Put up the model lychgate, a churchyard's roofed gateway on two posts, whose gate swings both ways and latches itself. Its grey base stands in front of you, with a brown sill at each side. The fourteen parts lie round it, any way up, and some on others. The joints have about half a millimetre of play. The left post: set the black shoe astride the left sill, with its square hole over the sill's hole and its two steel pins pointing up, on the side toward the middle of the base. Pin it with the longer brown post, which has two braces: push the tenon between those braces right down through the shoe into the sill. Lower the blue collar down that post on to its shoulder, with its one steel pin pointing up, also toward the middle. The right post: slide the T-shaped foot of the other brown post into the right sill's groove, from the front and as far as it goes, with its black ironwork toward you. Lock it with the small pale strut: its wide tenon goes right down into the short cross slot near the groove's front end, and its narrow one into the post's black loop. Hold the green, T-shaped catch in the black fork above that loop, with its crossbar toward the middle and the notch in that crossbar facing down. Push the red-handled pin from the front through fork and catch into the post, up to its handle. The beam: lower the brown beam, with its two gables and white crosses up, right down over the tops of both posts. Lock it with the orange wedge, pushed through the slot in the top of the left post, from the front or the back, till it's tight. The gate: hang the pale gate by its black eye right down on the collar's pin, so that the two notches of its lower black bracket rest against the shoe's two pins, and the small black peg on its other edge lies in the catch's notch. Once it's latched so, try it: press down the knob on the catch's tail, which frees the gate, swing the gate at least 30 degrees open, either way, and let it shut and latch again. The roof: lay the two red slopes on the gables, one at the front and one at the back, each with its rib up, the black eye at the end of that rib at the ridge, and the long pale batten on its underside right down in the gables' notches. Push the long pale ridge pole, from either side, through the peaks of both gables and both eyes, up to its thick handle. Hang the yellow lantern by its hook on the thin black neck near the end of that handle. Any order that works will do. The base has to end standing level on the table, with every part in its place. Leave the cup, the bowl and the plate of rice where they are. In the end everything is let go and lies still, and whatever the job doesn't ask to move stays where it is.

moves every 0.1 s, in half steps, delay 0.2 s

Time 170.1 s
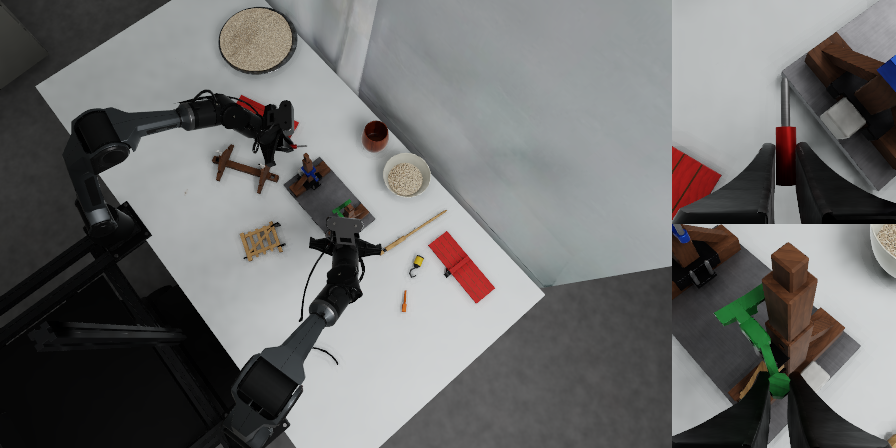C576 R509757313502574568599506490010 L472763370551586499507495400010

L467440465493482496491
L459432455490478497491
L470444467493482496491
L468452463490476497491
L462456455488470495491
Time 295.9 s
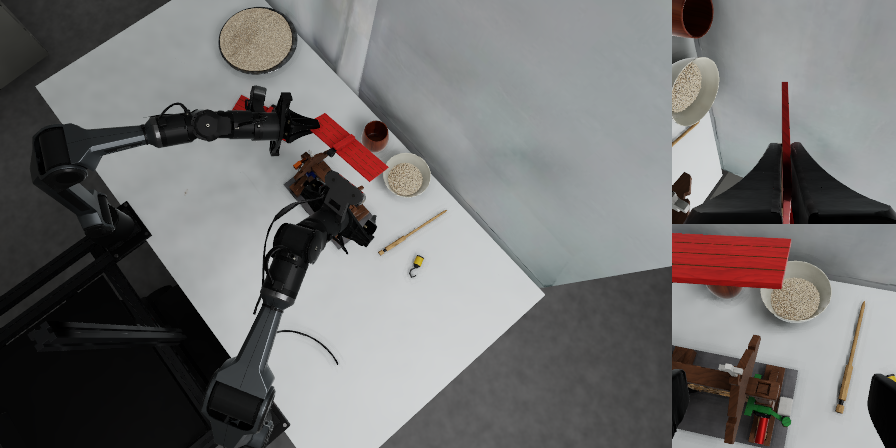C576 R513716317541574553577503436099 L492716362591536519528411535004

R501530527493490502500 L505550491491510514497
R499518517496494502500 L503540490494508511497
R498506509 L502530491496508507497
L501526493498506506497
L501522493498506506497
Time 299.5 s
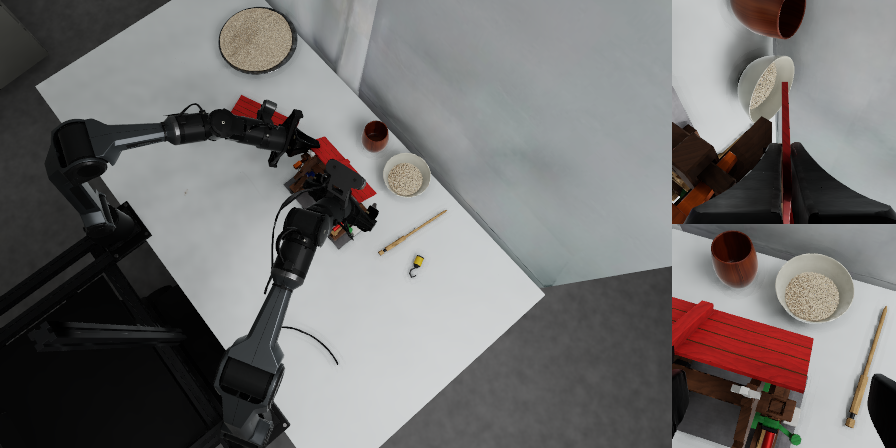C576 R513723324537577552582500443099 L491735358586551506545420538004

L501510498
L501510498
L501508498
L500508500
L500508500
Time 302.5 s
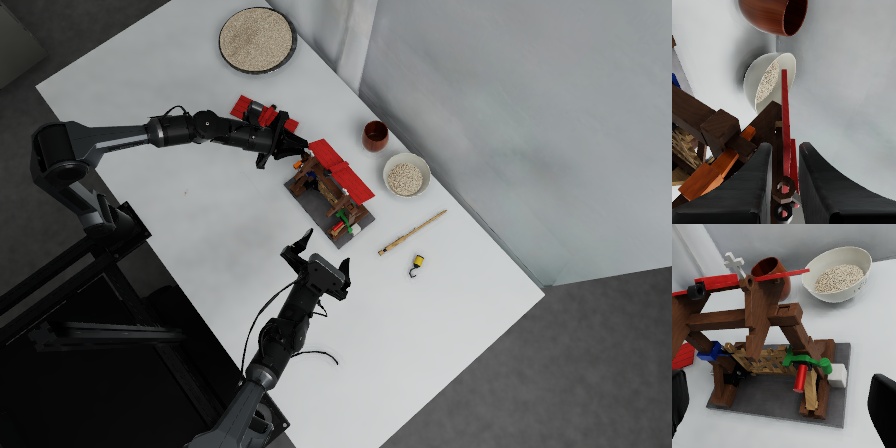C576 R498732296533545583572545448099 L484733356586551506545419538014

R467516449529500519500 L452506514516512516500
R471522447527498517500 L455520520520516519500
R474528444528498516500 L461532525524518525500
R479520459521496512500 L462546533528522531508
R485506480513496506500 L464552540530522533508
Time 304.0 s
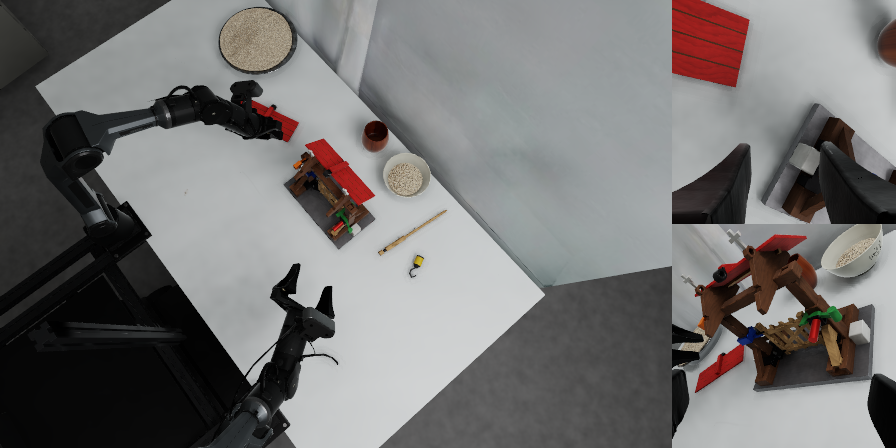C576 R491738281526527593562569462099 L463755375549586512586455476037

L469548565520510532500
L474540556517508527500
L470542558517508527500
L473540558515506526500
L471540559515508526500
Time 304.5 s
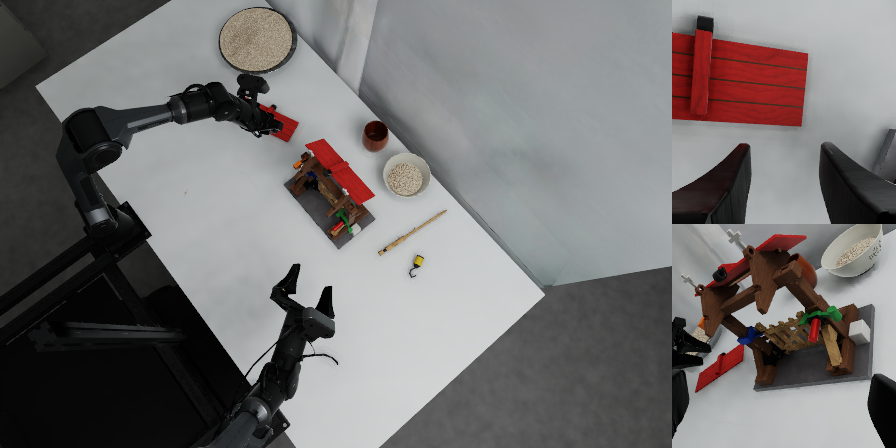C576 R491738281526527593562569462099 L458763385534592520589475463037

L476532548512504520500
L480528540510502516500
L482526537507502514500
L483524536505500512500
L483522533504500511500
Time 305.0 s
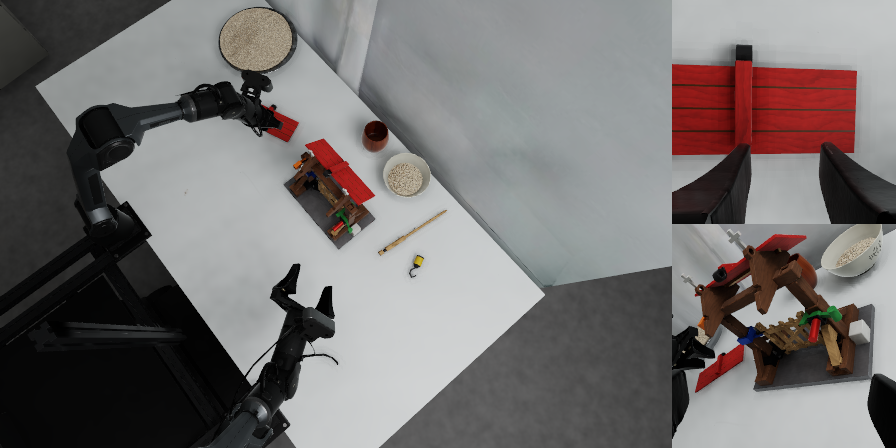C576 R491738281526527593562569462099 L455768392524593527589490456037

L484520528505498509500
L484520528505498509500
L485518527505498509500
L487518528504498508500
L488514524503498505500
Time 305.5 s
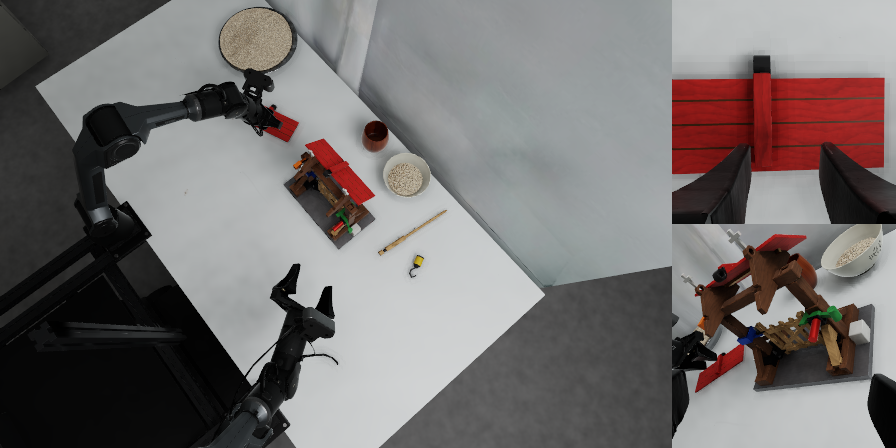C576 R491738281526527593562569462099 L454772396519594529588497453037

L488512521502496504500
L489508517
L490510515
L491508514
L491508514
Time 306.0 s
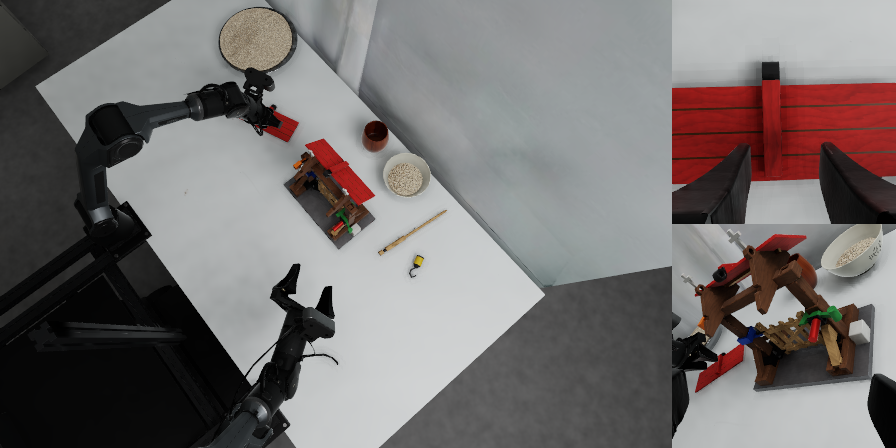C576 R491738281526527593562569462099 L453772397518594530588499452037

L493506512
L496504507
L499502504
hold
hold
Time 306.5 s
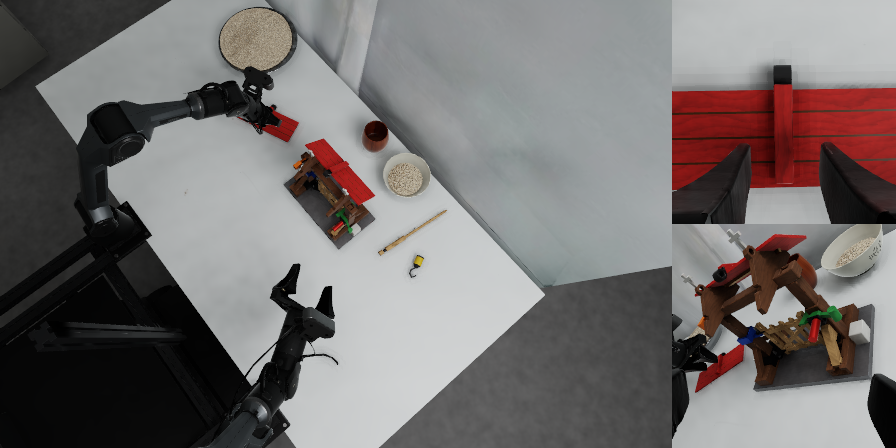C576 R491738281526527593562569462099 L452774399516594531588500453037

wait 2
L500510503
L502520507
L504520508
L506518508
L511514509
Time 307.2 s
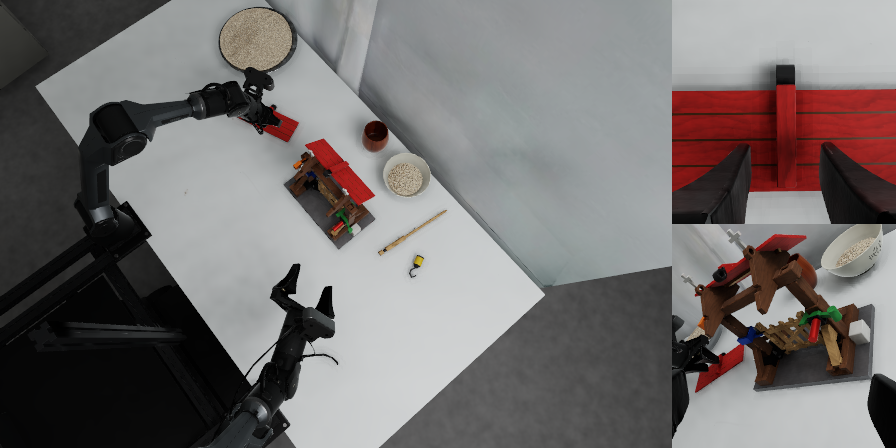C576 R491738281526527593562569462099 L451776400515594530589501454037

L512514510
L512514510
L509510508
L509508508
L509508508
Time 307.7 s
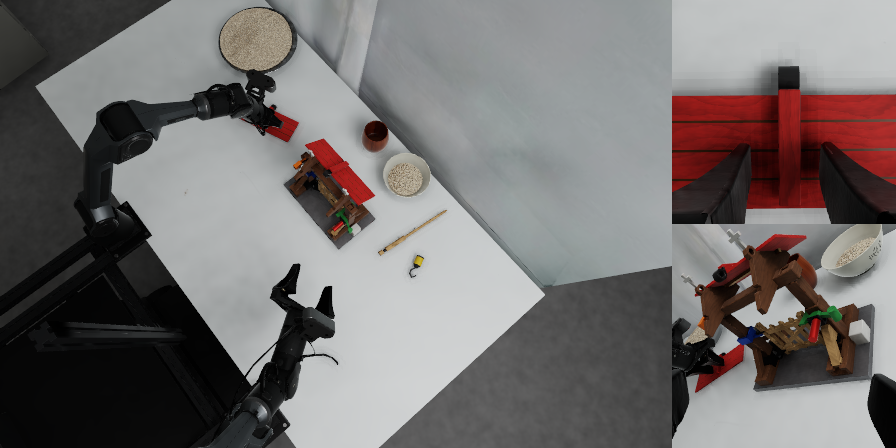C576 R491738281526527593562569462099 L452780401514594530589501454037

L508504506
L506502505
L507498504
L507498504
L507498504
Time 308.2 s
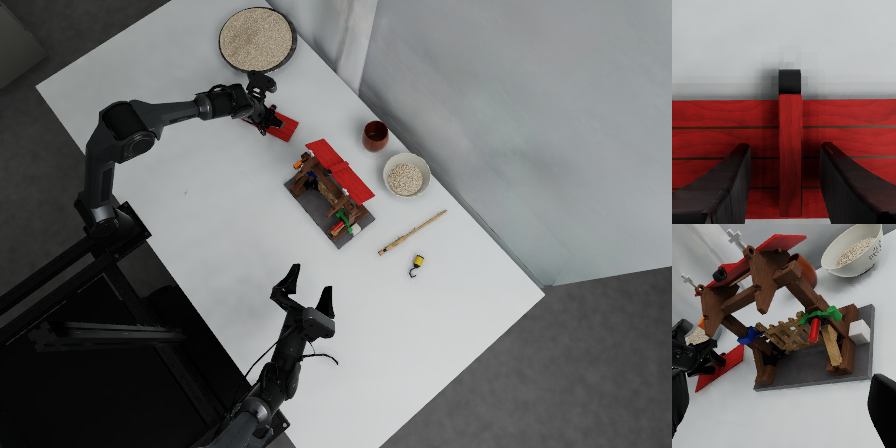C576 R491738281526527593562569462099 L452781401515594530589501454037

L506500502
L506500502
hold
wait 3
L500500500500500500463
L498500499500500500463
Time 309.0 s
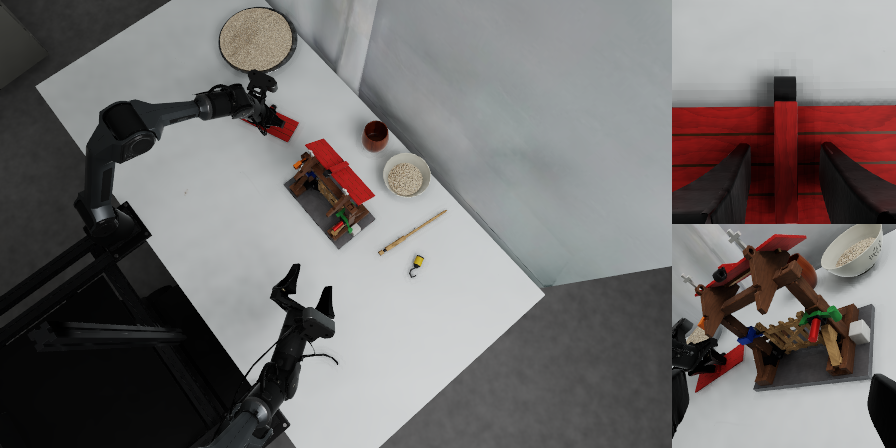C576 R491738281526527593562569462099 L453781402516594531589500454037

L498500499500500500478
L498500499500500500490
L498500499500500500490
L498500499500500500490
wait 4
L498496499
L500490500
L500486500
L500482500
L498460499
L498438499
L499408479500506500490
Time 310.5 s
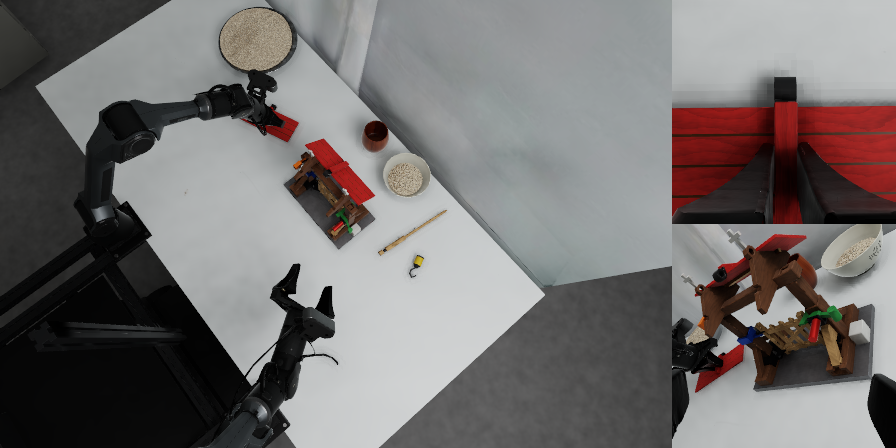C576 R491738281526527593562569462099 L453781402516594531589500454011

L500390459500512500490
L496384436499518502490
L497384419497522500490
L491392404497524503490
L485398396496522505490
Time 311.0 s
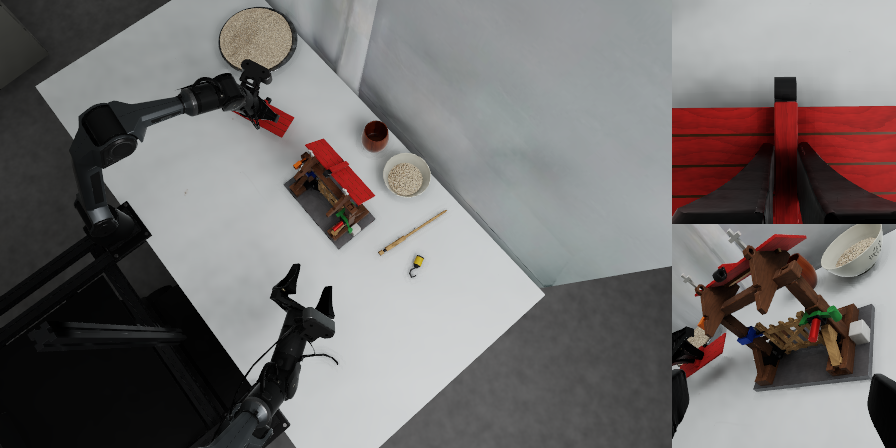C576 R491738281526527593562569462099 L452763397517594531587501450011

L478406388496522507490
L473412386496522507490
L471418382499520507490
L472422380503520505490
L486424379513518497490
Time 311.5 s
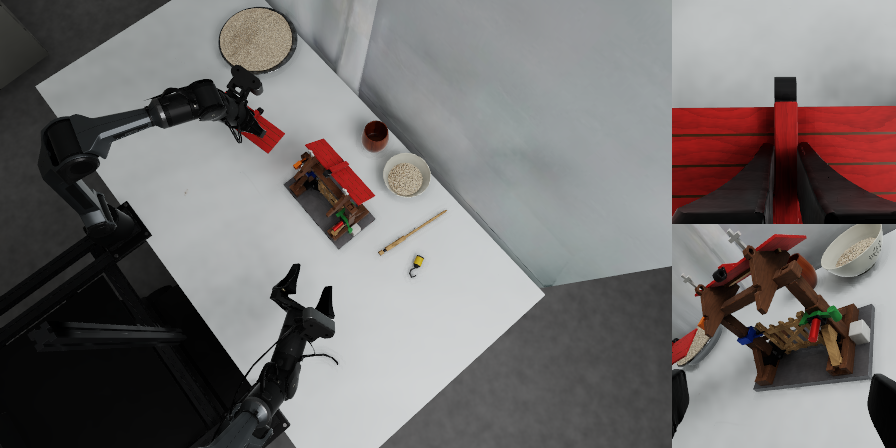C576 R491738281526527593562569462099 L449743377519594528578503438011

L499424382519516490490
L510438397523508485490
L517450410523504482490
L518460422523500482490
L527468426524496481490
